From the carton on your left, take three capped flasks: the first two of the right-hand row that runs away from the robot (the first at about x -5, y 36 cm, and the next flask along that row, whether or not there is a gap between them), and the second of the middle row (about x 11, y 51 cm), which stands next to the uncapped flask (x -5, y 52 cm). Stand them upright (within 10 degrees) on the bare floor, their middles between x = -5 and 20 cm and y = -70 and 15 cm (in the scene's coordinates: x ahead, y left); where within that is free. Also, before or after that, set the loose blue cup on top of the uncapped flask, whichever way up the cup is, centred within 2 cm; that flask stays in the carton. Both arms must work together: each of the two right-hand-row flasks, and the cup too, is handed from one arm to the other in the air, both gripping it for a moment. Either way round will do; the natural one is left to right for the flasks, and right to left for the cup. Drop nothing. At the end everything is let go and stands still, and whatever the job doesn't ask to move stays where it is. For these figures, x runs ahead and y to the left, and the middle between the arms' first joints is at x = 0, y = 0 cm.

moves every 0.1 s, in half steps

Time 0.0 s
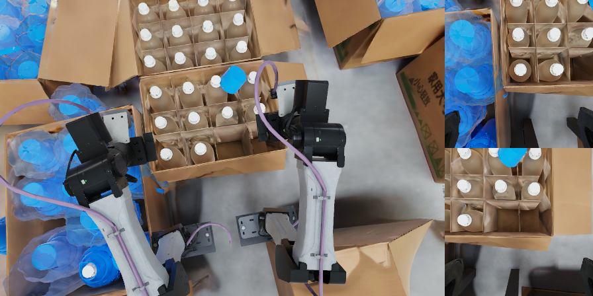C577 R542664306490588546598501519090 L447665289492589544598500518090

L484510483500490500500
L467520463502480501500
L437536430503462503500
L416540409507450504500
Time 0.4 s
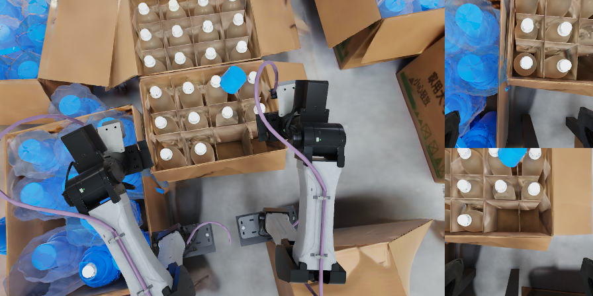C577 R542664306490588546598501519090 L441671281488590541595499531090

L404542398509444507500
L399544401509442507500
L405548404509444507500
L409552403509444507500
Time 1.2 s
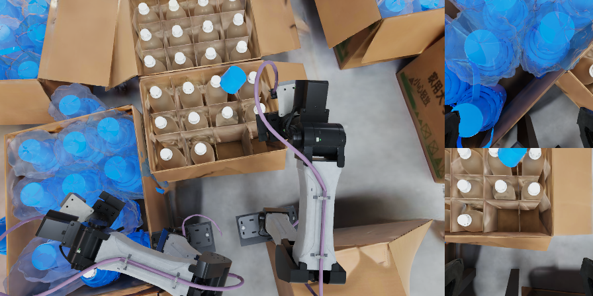C577 R542664306490588546598501519090 L418694243465591522550498587090

L486576388501426502500
L498580383498422499500
L510584384498422499500
L514588385497422497500
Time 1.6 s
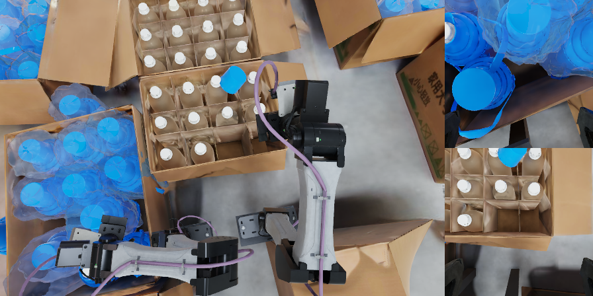C577 R542664306490588546598501519090 L421710224464593506511498599090

L520598395496426499500
L521604404496432501500
L518600430495448505500
L510590449495462509500
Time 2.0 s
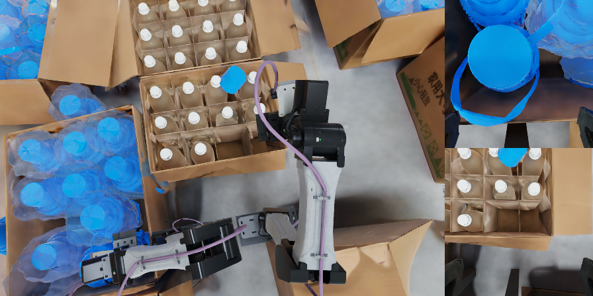C577 R542664306490588546598501519090 L428729212470595494479499598090

L497564466494474513500
L492548471494480515500
L483520479494486513500
L482504482495490511500
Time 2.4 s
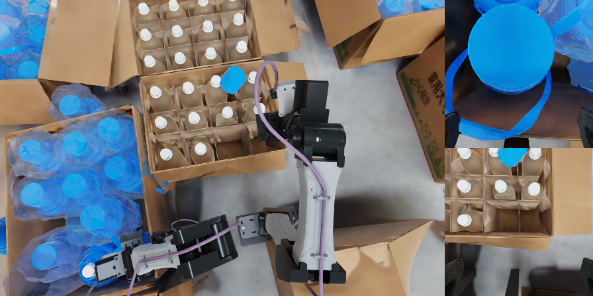C577 R542664306490588546598501519090 L430738209469594491471500596090

L481492486497492510500
L489492488498494508500
L495496490499494504500
L496496493
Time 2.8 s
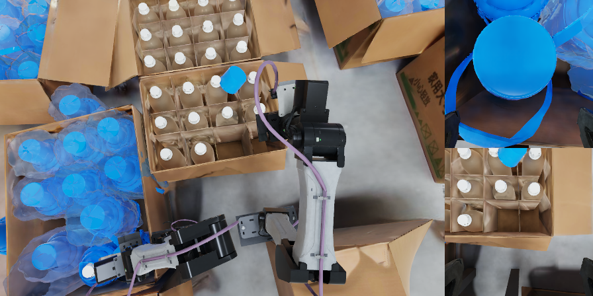C577 R542664306490588546598501519090 L428737208466594490469499595090

L497496495
L499498498
hold
hold
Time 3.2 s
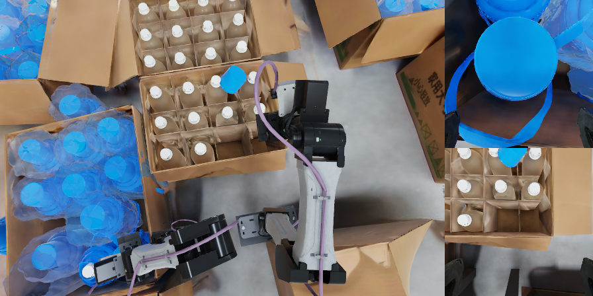C577 R542664306490588546598501519090 L428737208466593489468499595090

hold
L493516496
L489532495
L485546494
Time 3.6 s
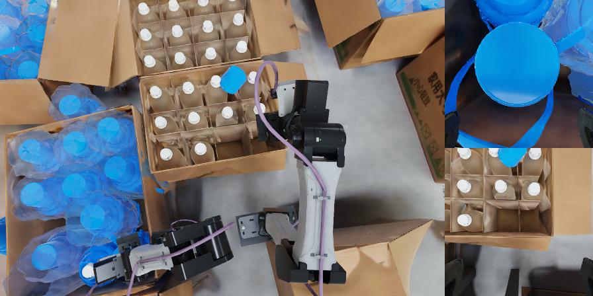C577 R542664306490588546598501519090 L427740207466594489468499595090

L487554494
L476546491496500505500
L466538488495500511500
L460526487495500511500
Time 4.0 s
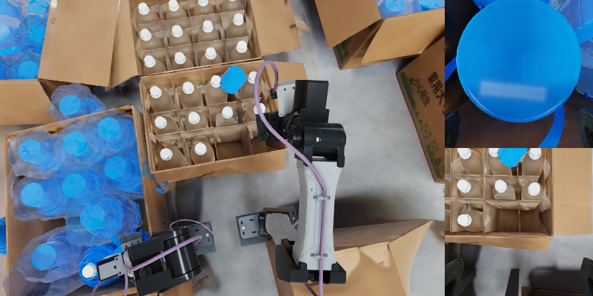C577 R542664306490588546598501519090 L427749207470595490467500594090

L458518488497502512500
L458508488497502510500
L458504488497502510500
L458500488498502508500
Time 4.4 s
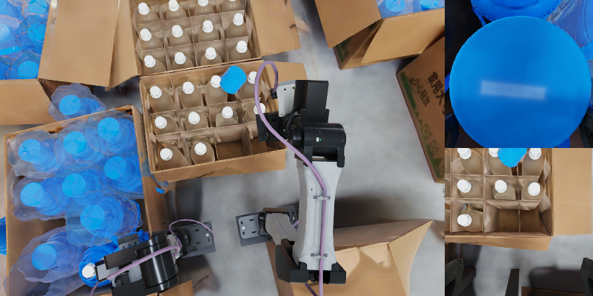C577 R542664306490588546598501519090 L423751205468594489467500594090

L462502489498502506500
L473502492
L484500498
L490500499
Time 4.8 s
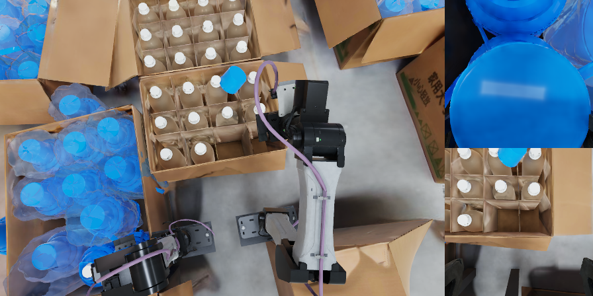C577 R542664306490588546598501519090 L420752204467594489467500594090

L492500500
L494500500
L496500501
hold
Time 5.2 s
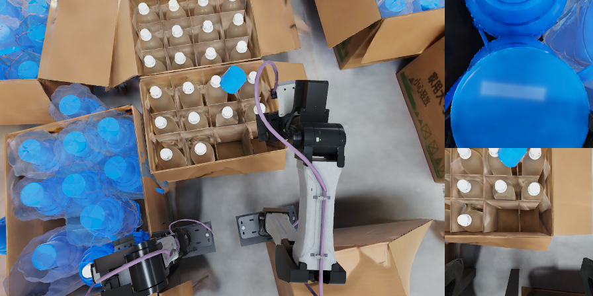C577 R542664306490588546598501519090 L419751204466593488467500594090

hold
hold
hold
hold
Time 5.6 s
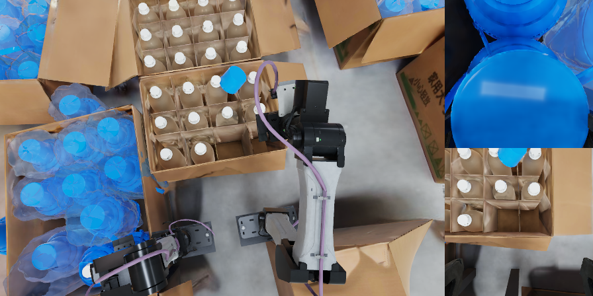C577 R542664306490588546598501519090 L419751204466593488467500594090

L500500500500502500460
L500500500500500500460
L500500500500500500460
L500502500500500500460
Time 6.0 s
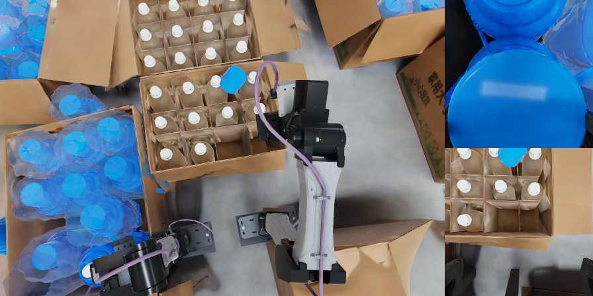C577 R542664306490588546598501519090 L419751204466593489467499594086

L501500498500500500460
L501484498
L500468500
L500438500
L492410498
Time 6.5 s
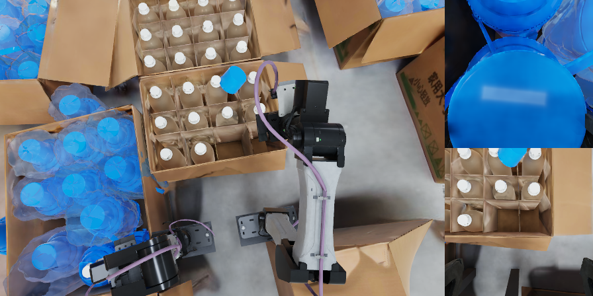C577 R542664306490588546598501519090 L421749205469595490467499594086

L483374495496502507490
L481350493496500507490
L489340495
L502342499
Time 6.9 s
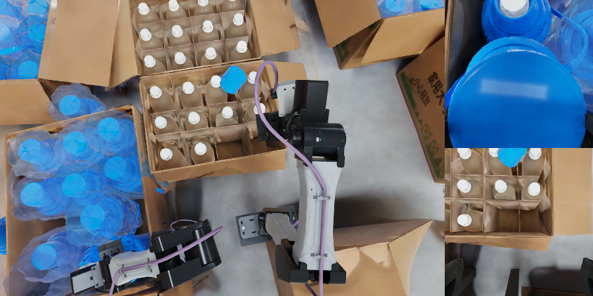C577 R542664306490588546598501519090 L417725203463592488467499594086

L516350502
L521352506502500492490
L521348506501498496490
L515342504
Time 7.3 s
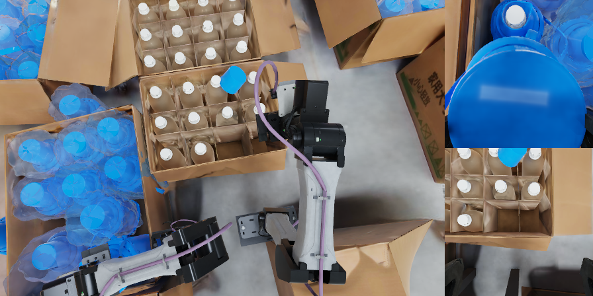C577 R542664306490588546598501519090 L417703204467594489467500594086

L510338503498494506490
L508336500495492509490
L506340500495490509490
L510342501495488509490
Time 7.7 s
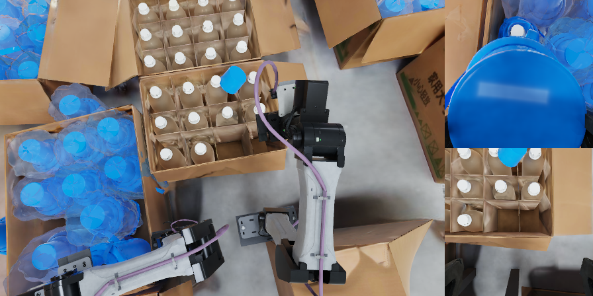C577 R542664306490588546598501519090 L417681203465593487465500594086

L510342501494488515490
L512342501492488521490
L510344501487490532490
L508344500484492541490
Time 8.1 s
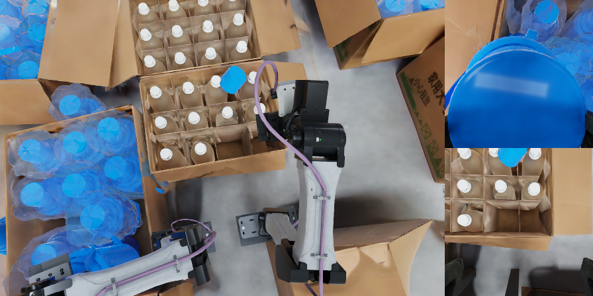C577 R542664306490588546598501519090 L417655204457589482462500592086

L499362525485510546490
L489376547484526549490
L477408581490546543490
L471428602495560538490
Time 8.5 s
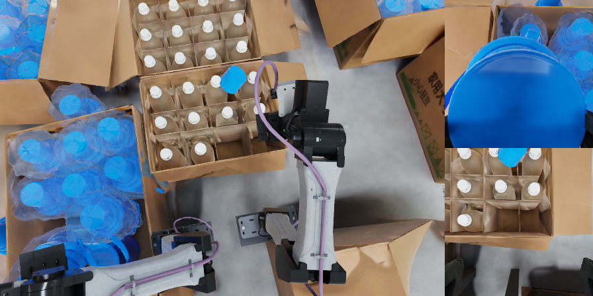C577 R542664306490588546598501519090 L417642213445582486477501597086

L469440616500570535490
L467444622502574536490
L468442628506578537490
L465442631510580538490
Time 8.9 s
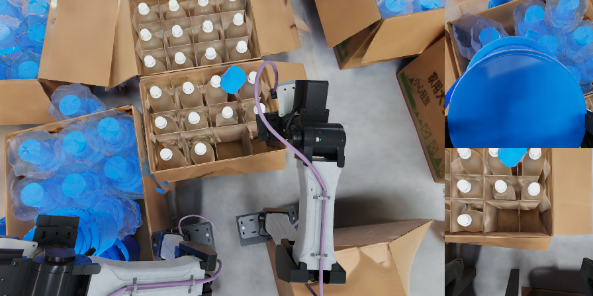C577 R542664306490588546598501519090 L417642231444582510516499599086

L472442634514584539490
L480442636518586540490
R487496501505490504500 L504442640523590542490
R477490502508480509500 L526440643528592541490
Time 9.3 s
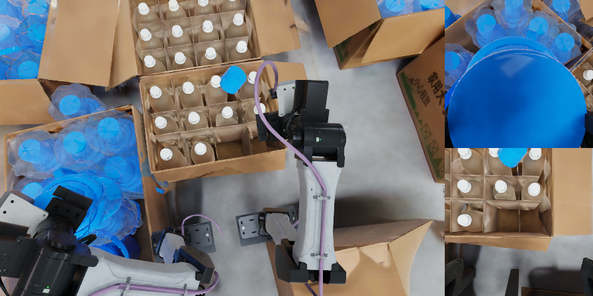C577 R542664306490588546598501520090 L418643246450581531549497587086

R454480501516460517500 L546438644533596538490
R435472500524444524500 L565432643537598538490
R421466500529434529500 L576428642541598537490
R413462500530426532500 L582428642544598535490
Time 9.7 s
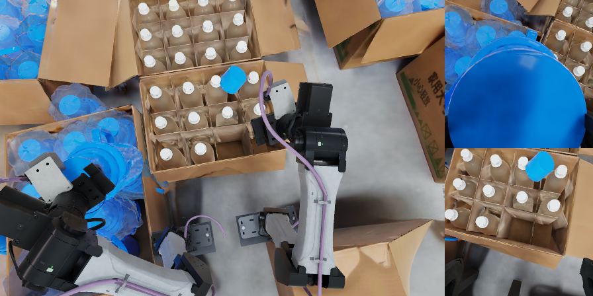C577 R534662307469582549590508543090 L429644266472578556585493552086

R408458501532424532500 L588432637546598530490
R408458501534422535500 L591434632549600526490
R408460501532422534500 L596444623548600520490
R410464501532422534500 L604452617548602516490
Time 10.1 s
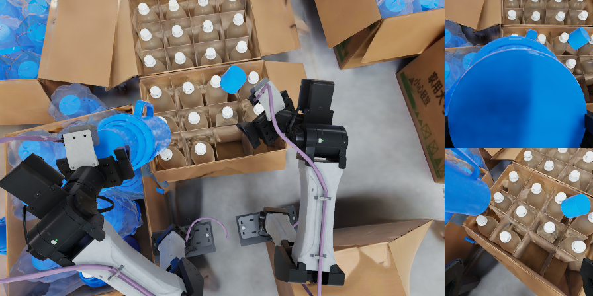C577 R522657307442568544568512572090 L442645282499573568599492510086

R409462499531422536500 L615458606547604511490
R410454495533422537500 L627460595548604506490
R417450491534428535500 L633464586548606499490
R425448487532434532500 L638466579547606495490
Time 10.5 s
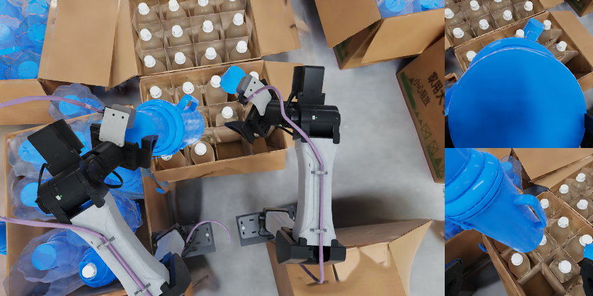C577 R511654309421554529539508592090 L458650294531571563593491465086

R440456483523448527500 L641468576546606490490
R451462482518458524500 L645466568546604484490
R468472482509472519500 L634454555545594482490
R478478481504482514500 L625446542544586477490
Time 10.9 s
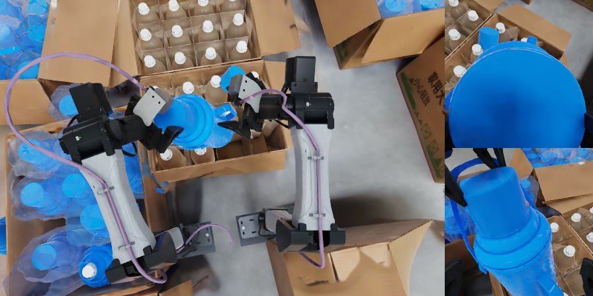C577 R506650309413545519522500598090 L473657304554570546571491430086

R486482484499488510500 L605438526541570474490
R489484487497492510500 L591436516535558473490
R489486488495494509500 L570434501529540471490
R491488489495494509500 L557430491527526470490
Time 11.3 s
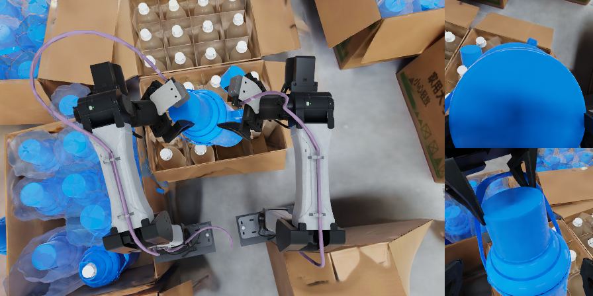C577 R505649308411543517519499598090 L481658310565569533549495413085

R492490491496496507500 L548428487524516467490
R495492495497498503500 L545428488522514467490
R497496497 L545428488522512467490
L545428488522512467490
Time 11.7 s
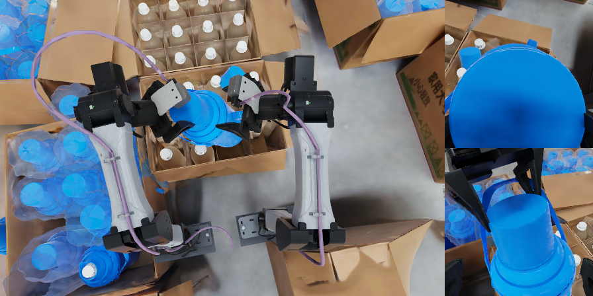C577 R504648307410541515517501599090 L482658310566568532547496412085

L543430487520512468490
L541432489519510470490
L536440490516508473490
L531452492513508475490
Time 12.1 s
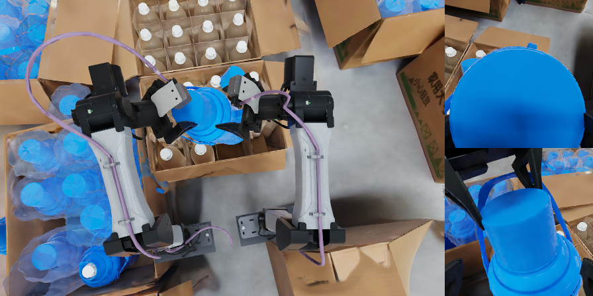C577 R504648307410541515517501599090 L484653308570563534545499411085

L526466497509506477490
L518478503505506483490
L513488504502504486490
L507492504501502490490
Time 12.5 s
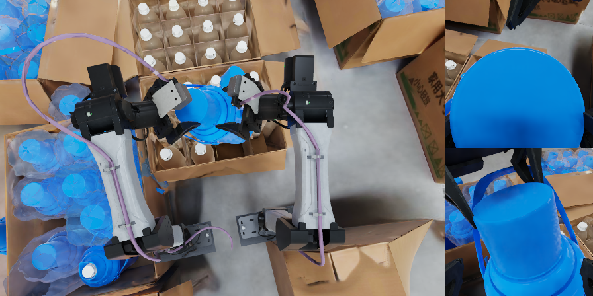C577 R504648307410541515517501599090 L487649308574557535543499410085

L505500505500502494490
L501504504
L498506506
L496508505
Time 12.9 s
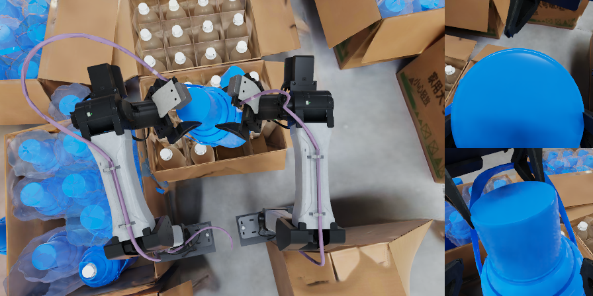C577 R504648307410541515517501599090 L488648308576555535542499409085

L496510505
L496508505
L497506503
L498504501
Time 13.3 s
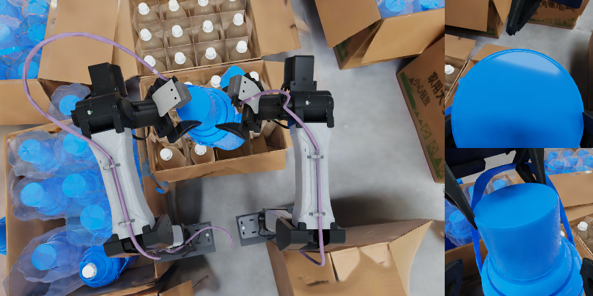C577 R504648307410541515517501599090 L487649308576555534542498409085

hold
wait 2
R489508503507490491500
R477514506513482483500
R470518510519476478500
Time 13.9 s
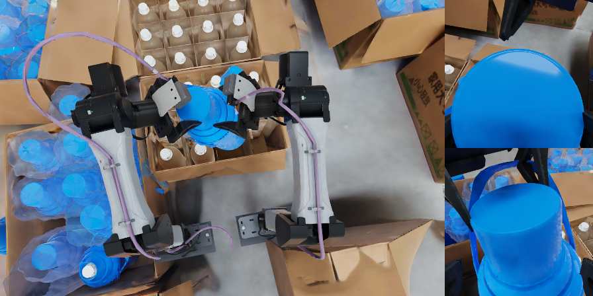C577 R501649308411544511512498599090 L487649308576555534542498409085

R471520506521476477500
R477518502518482480500
R481514501515486484500
R485510500512492489500
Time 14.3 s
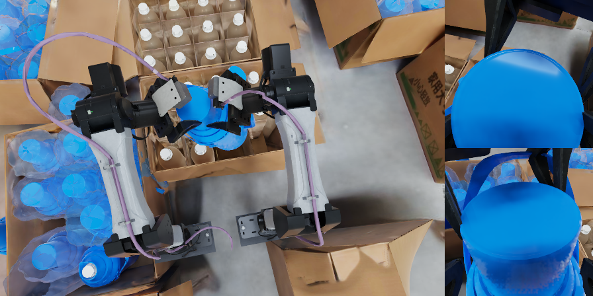C577 R497652309415552506501491600090 L487649308576555534542498409085

R487508502509496492500
R487508502507498496500
R486508504
R491508504
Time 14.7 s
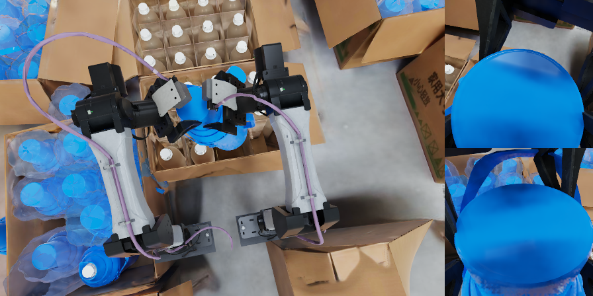C577 R494653309416553505499488599090 L487649308576555534542498409085

R498504501
hold
hold
hold
hold
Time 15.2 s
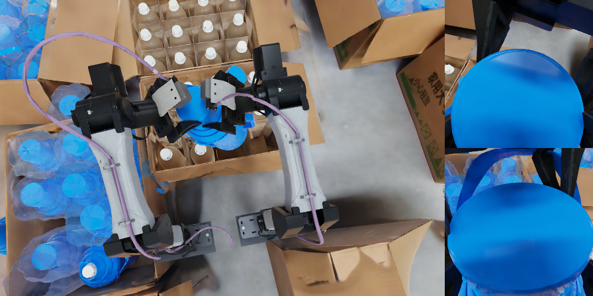C577 R494654309416554506499488599090 L487649308576555534542498409085

R501498496
R501496496
R501494496
R501496496
